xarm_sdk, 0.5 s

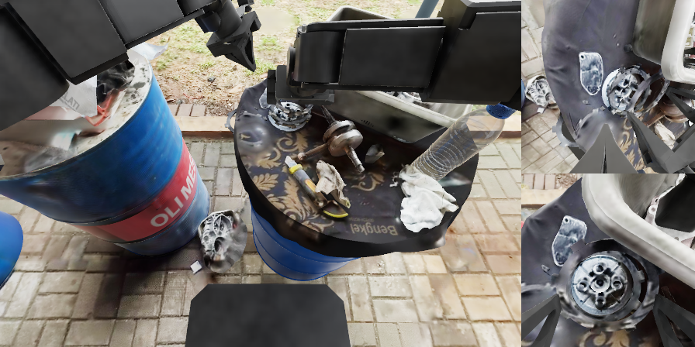R 639 -54 72, 48 0 -88, -2 -100 -1, 89. L 689 46 120, -2 -47 -88, -34 -83 45, 0. Base. Camera 219 25 448, 50 0 -87, 0 -100 0
right.set_servo_cartesian([638.6, -54.5, 71.8, -179.5, -28.7, -1.1])
right.set_gripper_position(754)
left.set_servo_cartesian([688.9, 45.8, 119.7, 153.1, -8.3, -18.5])
left.set_gripper_position(0)
base.move(0.0, 0.0, 0.0)

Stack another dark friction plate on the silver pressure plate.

right.set_servo_cartesian([643.9, -53.6, 60.0, -179.9, -26.8, -3.9])
right.set_gripper_position(644)
left.set_servo_cartesian([687.4, 46.4, 115.9, 153.9, -7.9, -18.7])
